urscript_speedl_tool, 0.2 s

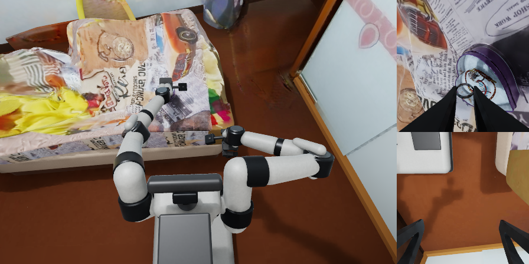R 142 1053 454, 0 100 -4, -1 4 100, 89. L -167 1095 836, -2 80 60, 3 60 -80, 20. Camera 1171, 0 89 46, 100 0 0

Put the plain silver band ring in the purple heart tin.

speedl(in_tool([0.000, 0.000, 0.000, 0.00, 0.00, 0.00]), a=5) # right
rq_move(1) # right
speedl(in_tool([-0.005, 0.005, 0.043, 0.05, 0.01, 0.02]), a=5) # left
rq_move(213) # left
